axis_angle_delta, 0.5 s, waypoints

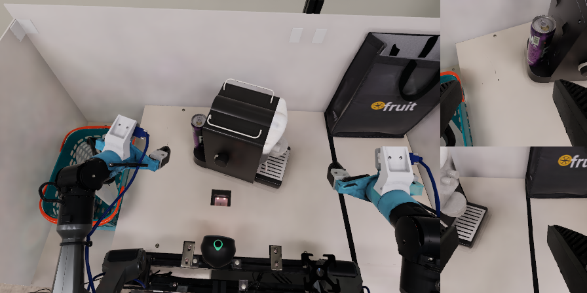R 206 -291 493, 79 -3 -62, 1 -100 5, 93. L 277 241 437, 73 -24 -64, -34 -94 -3, 93. Camera -93 28 1072, 51 2 -86, 5 -100 1

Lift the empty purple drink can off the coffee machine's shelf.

left position: 11.4 -7.2 -9.9; rotation: -0.03 0.06 -1.00 34.5
